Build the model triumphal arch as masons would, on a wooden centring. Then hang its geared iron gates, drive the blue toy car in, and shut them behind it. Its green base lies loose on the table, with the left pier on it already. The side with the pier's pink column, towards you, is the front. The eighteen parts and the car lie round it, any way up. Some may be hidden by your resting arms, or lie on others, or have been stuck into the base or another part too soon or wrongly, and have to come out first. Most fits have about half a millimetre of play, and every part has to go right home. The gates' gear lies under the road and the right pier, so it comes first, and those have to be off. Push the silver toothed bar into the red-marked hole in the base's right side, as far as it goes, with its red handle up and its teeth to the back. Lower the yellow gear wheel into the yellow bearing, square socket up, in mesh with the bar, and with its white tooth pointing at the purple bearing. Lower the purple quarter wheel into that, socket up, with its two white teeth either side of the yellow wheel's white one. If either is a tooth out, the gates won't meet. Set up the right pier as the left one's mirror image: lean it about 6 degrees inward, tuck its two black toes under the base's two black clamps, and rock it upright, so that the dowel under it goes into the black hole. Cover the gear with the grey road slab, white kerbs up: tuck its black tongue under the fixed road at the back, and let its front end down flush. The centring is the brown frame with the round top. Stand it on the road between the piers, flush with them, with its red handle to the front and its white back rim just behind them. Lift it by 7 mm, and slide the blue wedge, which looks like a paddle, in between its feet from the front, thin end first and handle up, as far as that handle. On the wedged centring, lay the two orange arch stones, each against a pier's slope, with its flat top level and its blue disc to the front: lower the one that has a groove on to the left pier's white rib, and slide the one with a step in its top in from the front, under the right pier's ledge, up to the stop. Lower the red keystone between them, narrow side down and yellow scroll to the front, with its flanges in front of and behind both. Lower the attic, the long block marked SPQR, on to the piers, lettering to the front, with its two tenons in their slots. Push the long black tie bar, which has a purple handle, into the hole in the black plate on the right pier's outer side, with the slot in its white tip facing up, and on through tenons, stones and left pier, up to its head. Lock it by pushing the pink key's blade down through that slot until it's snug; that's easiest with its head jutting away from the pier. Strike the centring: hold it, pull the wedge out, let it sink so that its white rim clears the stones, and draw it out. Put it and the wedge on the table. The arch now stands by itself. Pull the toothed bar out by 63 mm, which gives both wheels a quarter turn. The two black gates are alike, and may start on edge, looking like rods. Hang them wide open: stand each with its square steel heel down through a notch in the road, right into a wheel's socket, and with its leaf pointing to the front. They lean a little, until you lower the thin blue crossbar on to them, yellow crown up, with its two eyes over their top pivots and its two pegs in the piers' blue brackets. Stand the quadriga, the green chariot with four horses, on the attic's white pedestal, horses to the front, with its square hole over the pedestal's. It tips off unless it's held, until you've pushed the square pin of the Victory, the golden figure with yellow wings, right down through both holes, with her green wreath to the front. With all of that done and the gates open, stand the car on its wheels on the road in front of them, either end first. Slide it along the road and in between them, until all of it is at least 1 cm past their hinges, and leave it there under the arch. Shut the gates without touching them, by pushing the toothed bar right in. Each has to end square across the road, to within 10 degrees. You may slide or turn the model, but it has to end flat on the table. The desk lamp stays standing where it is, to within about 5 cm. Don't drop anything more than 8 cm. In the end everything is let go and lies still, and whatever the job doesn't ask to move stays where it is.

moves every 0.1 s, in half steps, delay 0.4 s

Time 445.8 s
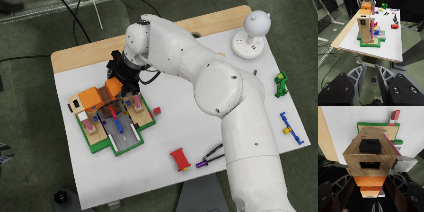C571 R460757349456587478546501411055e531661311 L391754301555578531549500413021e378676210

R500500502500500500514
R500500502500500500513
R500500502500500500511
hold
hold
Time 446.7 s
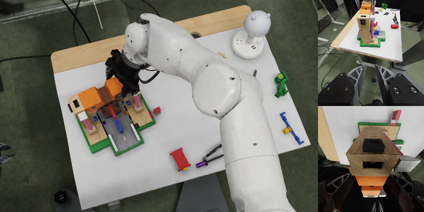C571 R460757350456587478546501411067e530661311 L391754301555578531549500413021e378676210

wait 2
R508488503
R514474505
R529450511502500498500
R541436512502500496500
R551450491509502489500
R555472467512502481500
R553478449510500481500
R530480477507500491500
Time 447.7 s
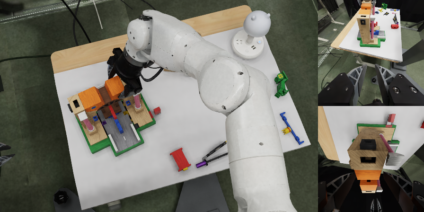C571 R464750349457587477548500412067e535654312 L391754301555578531549500413021e378676210

R533490475507500489508
R546500462512502481508
R551498447512500479500
R529492473507498489500
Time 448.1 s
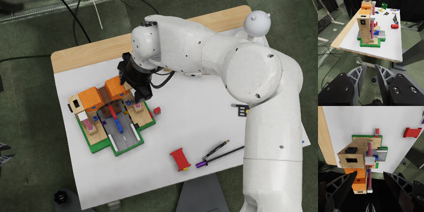C571 R472747342467593483547500412067e543642311 L391754301555578531549500413021e378676210

R529502473507498491500e519486494
R542516462509500485500e518488496
R547522446510500481500
R529512471507500489500
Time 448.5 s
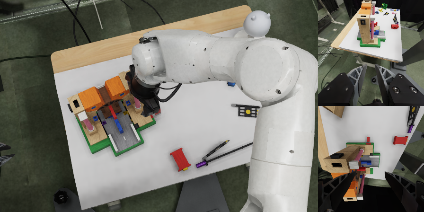C571 R480747334478597489546500411074e546635310 L391754301555578531549500413021e378676210

R527518472505500490505
R535530467509502485505
R543540452508500483500
R525524466503498490500
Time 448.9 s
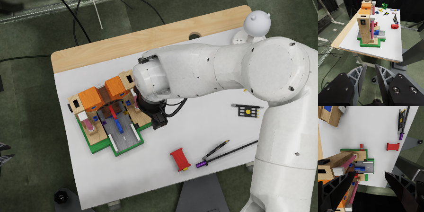C571 R488750326489599494546500411074e548632309 L391754301555578531549500413021e378676210

R525530470503498490500
R531540467507500487500
R539552451506500482500
R523532468503500490500
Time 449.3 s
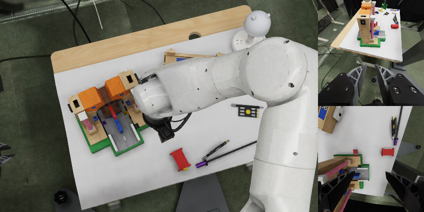C571 R494756320498600500546501411079e548633309 L391754301555578531549500413021e378676210

R521534468503498492500
R529546469507500489500
R537558453504500484500
R523536466501498490500e470520503
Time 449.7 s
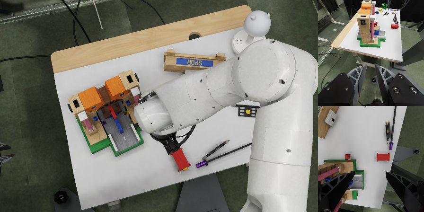C571 R500763314507600504546501411079e545637310 L391754301555578531549500413021e378676210

R521536470501498492500e464518503
R522540478507498491500
R525544472505500488500
R521538472503500490500e464528499
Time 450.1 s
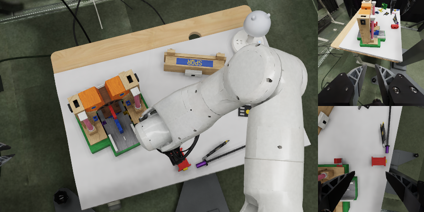C571 R506771308514599508545500411079e543644312 L391754301555578531549500413021e378676210

R509520485e462504496
R507516495
R506518503
R508522499
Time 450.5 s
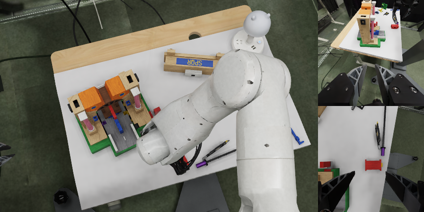C571 R510779303520597511545500411079e538649312 L391754301555578531549500413021e378676210

R506518499500498498500e468504495
R506514501e464498495
R501510506
R502510504504500498500
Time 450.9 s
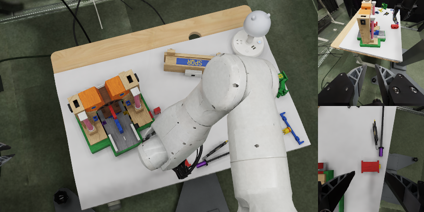C571 R512783302522597511545500411079e533651312 L391754301555578531549500413021e378676210

R504512500
R504512498e480504496
R502506500e482498496
R500500504
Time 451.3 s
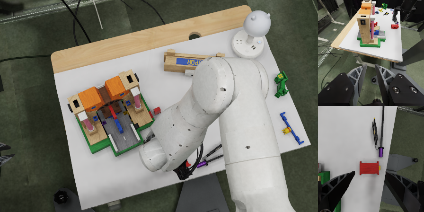C571 R513786302523597511546500411079e529652311 L391754301555578531549500413021e378676210

R497498506
R500500504
R500500504
R500500504
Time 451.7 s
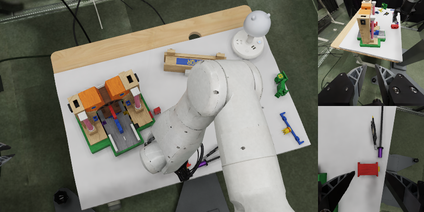C571 R513788301523597511545500411079e527653311 L391754301555578531549500413021e378676210

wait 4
R504516504
R508530505
R508524499
R506520499
R504522502
R504520498
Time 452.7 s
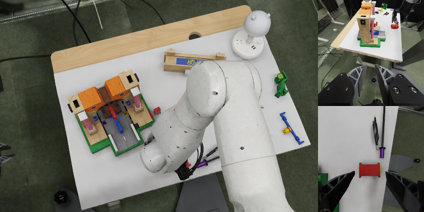C571 R514789302523596513546501411079e526654311 L391754301555578531549500413021e378676210

R504516496
R504514498
R504514498
R504512496e490508497
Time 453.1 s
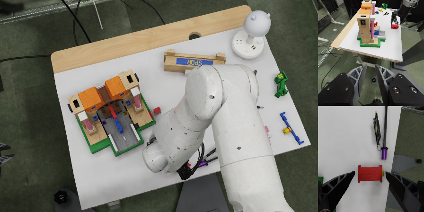C571 R515794303523596513546501411079e526658310 L391754301555578531549500413021e378676210

R504512496
R502512498
R500508498
R500504498498500500460
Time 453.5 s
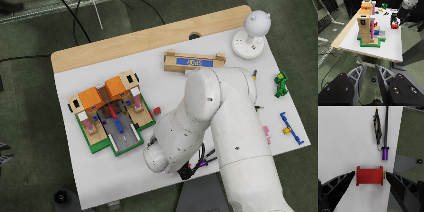C571 R515796303523596513546501411079e526660310 L391754301555578531549500413021e378676210

R500500500500500500460
R500500500500500500460
R500500498500500500460
R502500498500500500460
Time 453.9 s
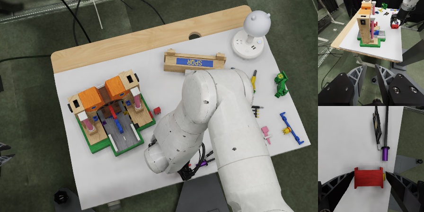C571 R516798303523597512546500411071e525661310 L391754301555578531549500413021e378676210

hold
hold
hold
hold
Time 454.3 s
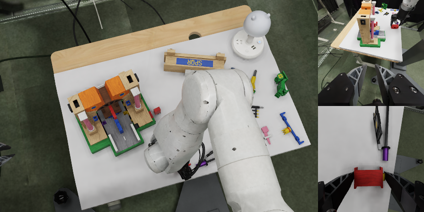C571 R516798303523596513546501411071e525660310 L391754301555578531549500413021e378676210

R500480498
R500458498
R493444507
R491442513
R474432524
R459424532
R443414547
R441410549
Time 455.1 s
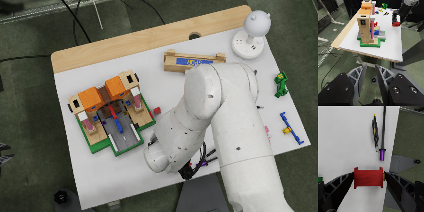C571 R516791303523596512546500411071e525654310 L391754301555578531549500413021e378676210

R437410552
R435412554
R430416558
R428418559e465446467
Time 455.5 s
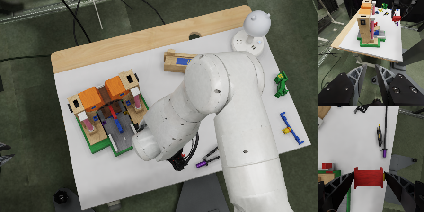C571 R508776308524597511545499411071e524641309 L391754301555578531549500413021e378676210

R424424559e461458468
R420428561
R427446553
R435460548
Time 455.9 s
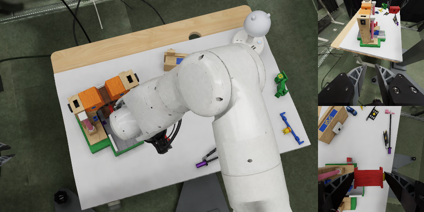C571 R496759317524597511545499411071e520629304 L391754301555578531549500413021e378676210

R440468541
R438476540
R438484540
R438488540
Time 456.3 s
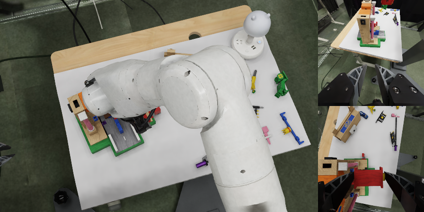C571 R482747328523597512545500411071e513625299 L391754301555578531549500413021e378676210

R438494540e470554503
R442500535e473560506
R452506524
R471506511
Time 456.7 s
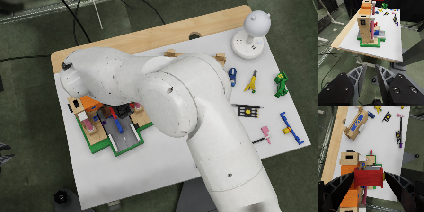C571 R470742336523596512545500411071e506629298 L391754301555578531549500413021e378676210

R477510508
R479514510
R477514510e490548501
R484512502e496538504
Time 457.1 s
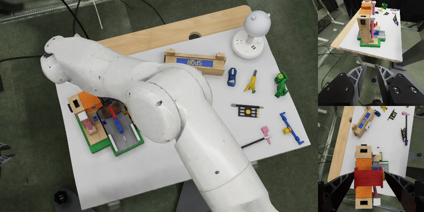C571 R460741344523596513545501411071e501638298 L391754301555578531549500413021e378676210

R492516497
R500516500
R500514498
R498514498
